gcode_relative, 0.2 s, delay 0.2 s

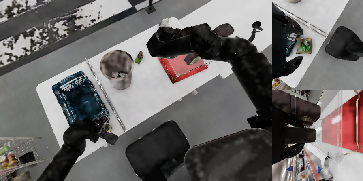R 520 -458 212, -12 -85 -52, 99 -13 -1, 65. L 349 258 54, 0 0 -100, -48 88 0, 96. Camera 208 104 956, 25 -16 -95, -54 -84 0

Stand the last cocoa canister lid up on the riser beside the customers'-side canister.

T1 G91 G1 X0.0 Y-1.1 Z-9.5 A0.0 B0.0 C0.0 S49.6
T2 G91 G1 X0.0 Y0.0 Z0.0 A0.0 B0.0 C0.0 S96.6
